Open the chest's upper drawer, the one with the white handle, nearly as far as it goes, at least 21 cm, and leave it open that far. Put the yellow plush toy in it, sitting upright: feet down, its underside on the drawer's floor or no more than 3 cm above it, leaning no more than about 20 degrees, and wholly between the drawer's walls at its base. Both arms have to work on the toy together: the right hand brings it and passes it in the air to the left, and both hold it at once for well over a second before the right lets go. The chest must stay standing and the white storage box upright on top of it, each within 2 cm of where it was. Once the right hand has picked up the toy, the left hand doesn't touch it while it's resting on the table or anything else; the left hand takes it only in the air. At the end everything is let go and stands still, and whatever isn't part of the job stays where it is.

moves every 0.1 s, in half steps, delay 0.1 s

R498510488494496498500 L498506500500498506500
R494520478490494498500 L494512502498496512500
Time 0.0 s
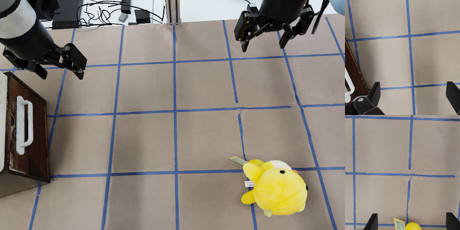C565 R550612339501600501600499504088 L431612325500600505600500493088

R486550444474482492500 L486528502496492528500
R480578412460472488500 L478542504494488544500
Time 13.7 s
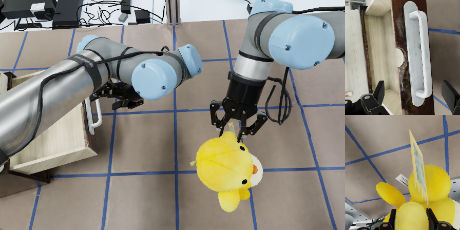C565 R530643290481577439595500469043 L440645323417555499555583503078

R484492500500512500490 L526382356518580438510
R464480502500528500490 L526380354518582436500
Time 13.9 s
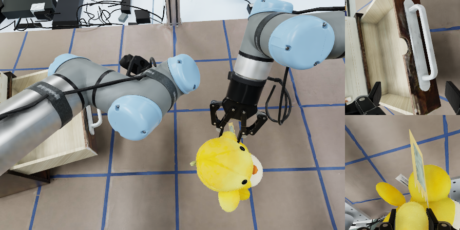C565 R530643290480577439595499469043 L442637315426566514566575496087

R446468504500544500490 L528378352520584436500
R426456504500560500490 L530376348520586434500
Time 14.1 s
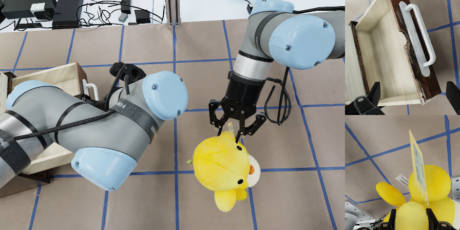C565 R528642290478577440594499465043 L443630306439574528574566487088

R412446506500572500490 L532374346522586432500
R402440506500580500490 L534372346522588432500
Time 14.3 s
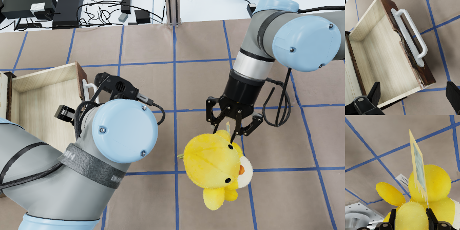C565 R525640290473577442590499457043 L444624299451579537578559479088

R396436506500586500490 L534370346522588432500
R396436506500586500490 L534374352522584436500
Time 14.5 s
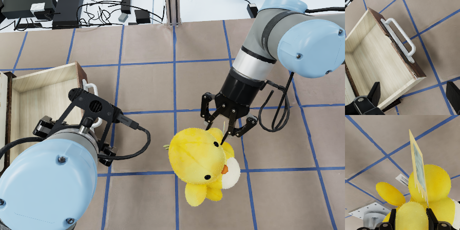C565 R518636291462577449580499440043 L446614288475583549582545464088

R396436506500584500490 L534380360522578440500
R396436506500584500490 L530402386518564452500
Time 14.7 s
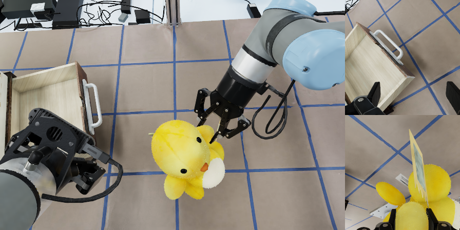C565 R512632291454577457568499427043 L447606279497584555580535451088

R394436506500586500490 L528422410516550462500
R398438506500582502490 L522448442512532476500
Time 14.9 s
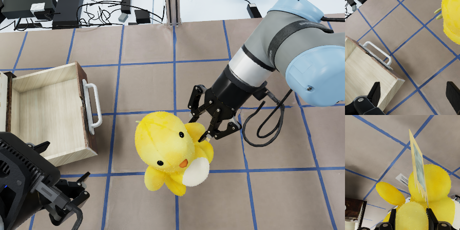C565 R506629292447578465554499416043 L449600271514581557576528441088

R404440504500578502490 L518468466508520484500
R422450504500564502490 L512480482506510492500
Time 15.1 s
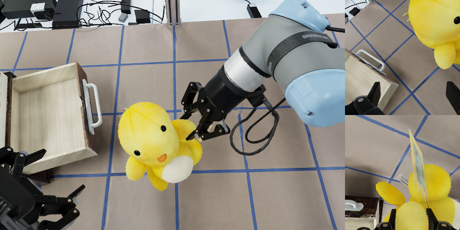C565 R500625293442578475538499408043 L450597267523579557572525436088

R438460502500550502490 L508490492504506496500
R460472500500534502490 L504494496
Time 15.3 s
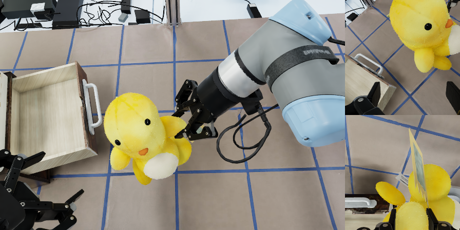C565 R495622293439578484524499403043 L451596265526577558571525434088

R476484500500520502490 L504496498
R486490498500510502490
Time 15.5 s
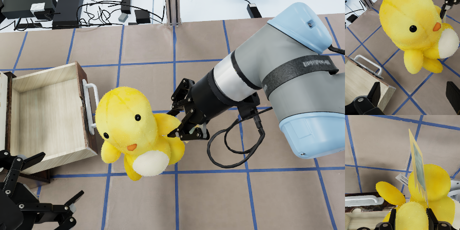C565 R492620293438578489516499401043 L451595265527577558571525434088

R492496498
R496498498
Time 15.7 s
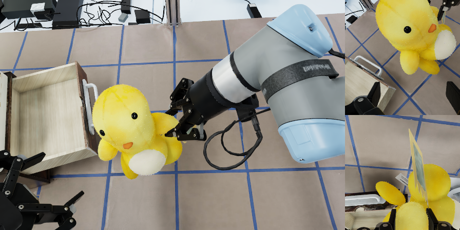C565 R491620293437577491514499401043 L451595265527577558571525434088

hold
hold
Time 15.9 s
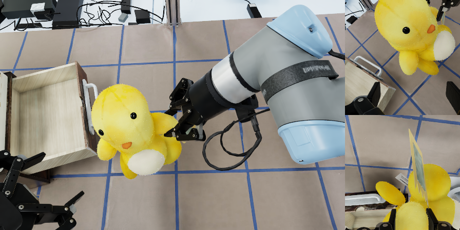C565 R491619293437577491513499401043 L451595265527577558571525434088

hold
hold
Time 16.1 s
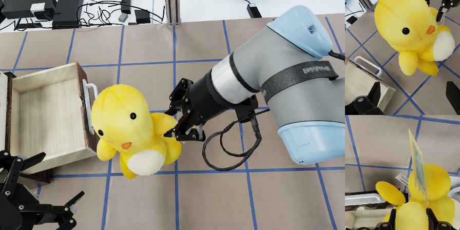C565 R491619293437577491513499401043 L451595265527577558571525434088

hold
hold
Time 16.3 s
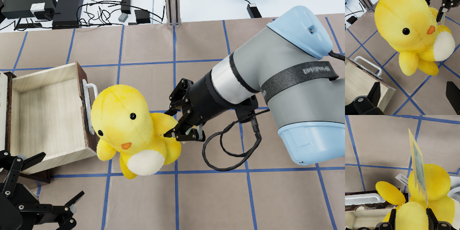C565 R491619293437577491513499401043 L451595265527577558571525434088

hold
L502510506500500498500
L504518512502500496500
L510548528504498492500
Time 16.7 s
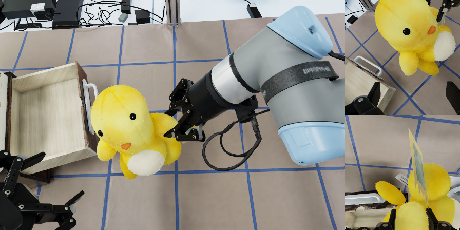C565 R491619293437577491513499401043 L451595265527577558571525434088

L514576542506498488500
L522602558508498486500
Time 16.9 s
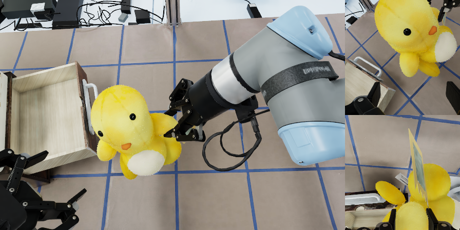C565 R491619293437577491513499401043 L452597267528576559571525434088

L530618568508498484500
L534622574506498486500
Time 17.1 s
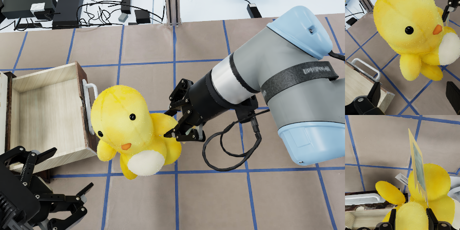C565 R491619293437577491513499401043 L453602270530574560572524435088

L538618576504500490500
L536602568502500494500
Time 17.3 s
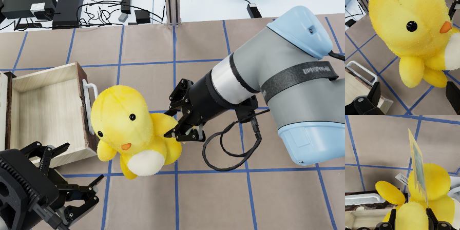C565 R491619293437577491513499401043 L455610275532572562573522436088

L534588560
L526564544502500498460
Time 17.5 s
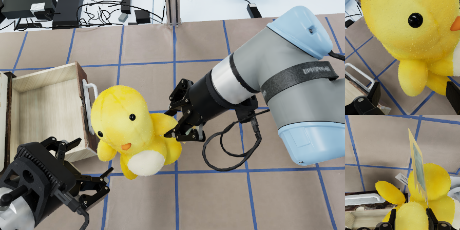C565 R491619293437577491513499401043 L457616279533571562574522436088

L520546532500500498460
L512530518500500498460
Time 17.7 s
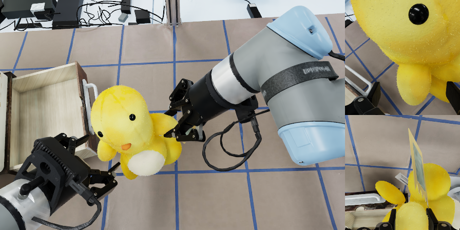C565 R491619293437577491513499401043 L458620282533571562574522436088

L508518510
L504510504500500500460
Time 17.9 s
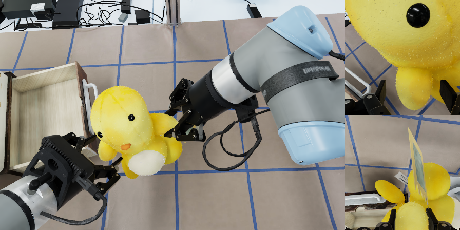C565 R491619293437577491513499401043 L459622284534571562574521436067

L502506502500500500460
L500504500500500500460
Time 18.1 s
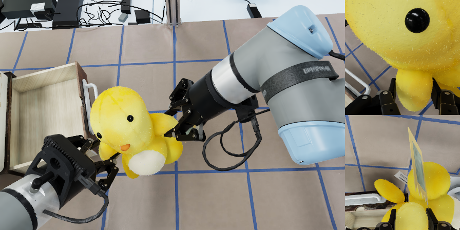C565 R491619293437577491513499401043 L460623284534571562574521436048

L500502500500500500460
L500502500500500500460
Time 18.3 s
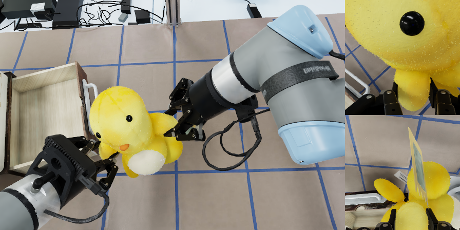C565 R491619293437577491513499401043 L460623284534571562574521436041

L500502500500500500460
L500500500500500500461
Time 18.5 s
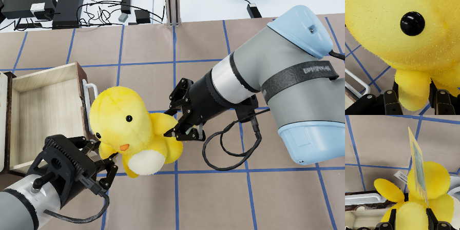C565 R491619293437577491513499401043 L460623284534571562574521436040

hold
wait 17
R500498500500500500540
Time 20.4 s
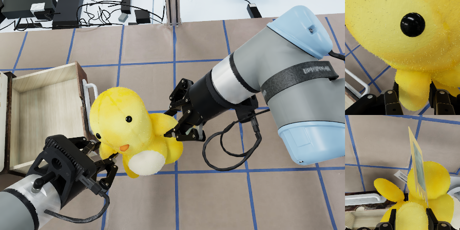C565 R491619293437577491513499401043 L460623284534571562574521436039

R500498500500500500540
R500498500500500500540
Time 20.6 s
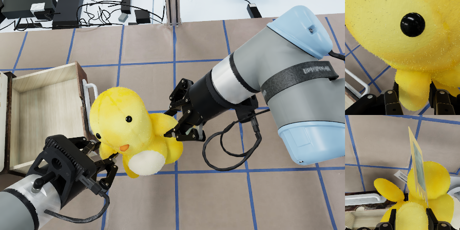C565 R491619293437577491513499401043 L460623284534571562574521436039

R500498500500500500540
R506492502500500500540
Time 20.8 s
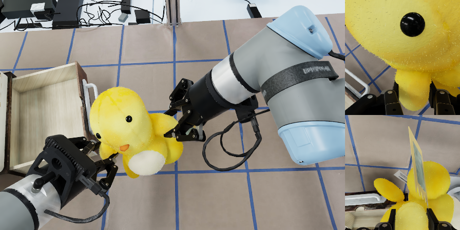C565 R491619293437577491513499401052 L460623284534571562574521436039

R512486504500502500528
R532466506500502500512
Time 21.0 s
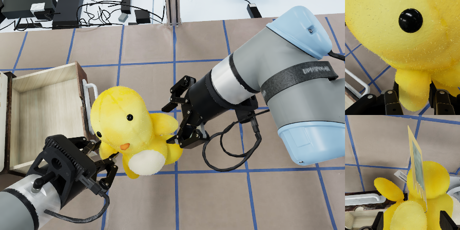C565 R491619293437577491513499401079 L460623284534571562574521436039

R552446510500502500505
R588434510500500500505 L492500504500494500490
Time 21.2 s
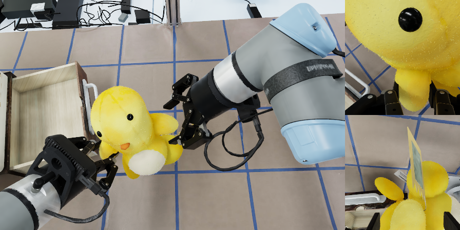C565 R492618293437577491513499401085 L460623284534571562574521436039

R616426512 L484500508498486500490
R634434510 L464498518496472502490
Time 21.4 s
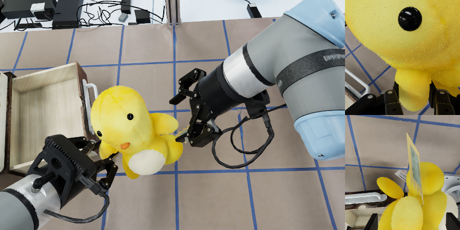C565 R496614293437577491513499401088 L460623284533571562574521436039

R642444508 L448498526494458502490
R624460504 L428496536492444502490
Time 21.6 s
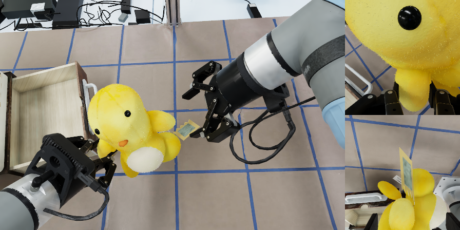C565 R504610294437577490513499401088 L458623285530571564577521440039

R602472502 L414496544490432502490
R568482502 L400494550490422504490
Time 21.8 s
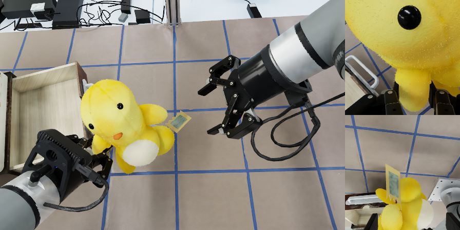C565 R512607294437577490513499401088 L454623287523572565583520448039

R542490502 L392494554488414504490
R524494502 L386492556488410504490
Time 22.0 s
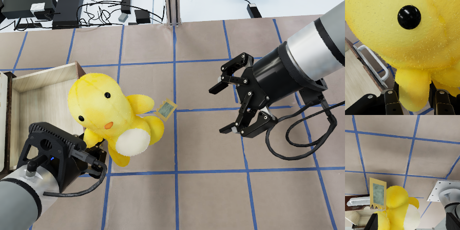C565 R517606294437577490513499401088 L448622290512574566590520461039

R512496502 L384494558488406504490
R508498502 L384494556488408504490
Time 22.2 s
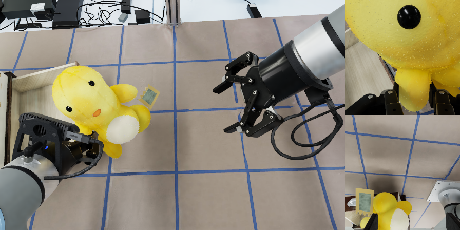C565 R518606294437577490513499401088 L443622293503575566594520474039

R504498502 L388494554488410504490
L390494552490412504490
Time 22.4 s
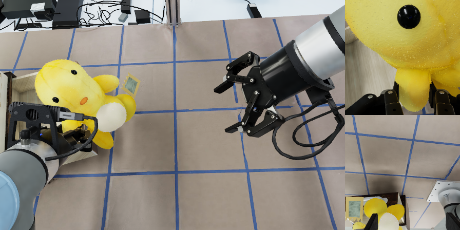C565 R519606294437577490513499401088 L434621297486577562598520497039

L392494548490414506490
L386494538488414506490
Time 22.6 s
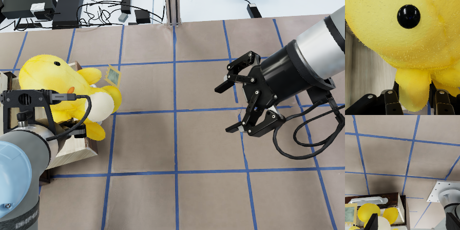C565 R519606294437577491513499401088 L428621300475579556597521514038

L378494528488414506490
L380496512490422504490
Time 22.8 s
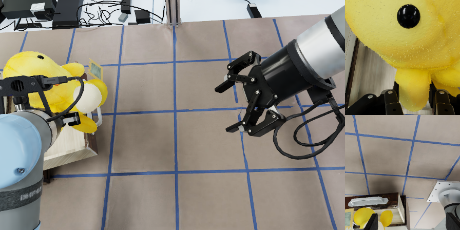C565 R519606294437577491513499401088 L421620303465580549592522531038

L384498498490430504490
L406500490492446504490
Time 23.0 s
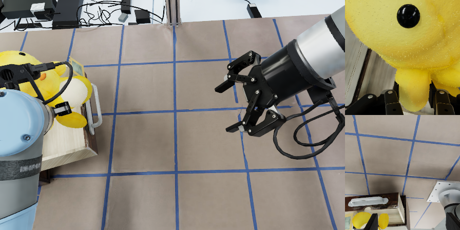C565 R519606295437577491513499401088 L414620304456580541586524546038

L426500486494458502490
L452502490496474502490
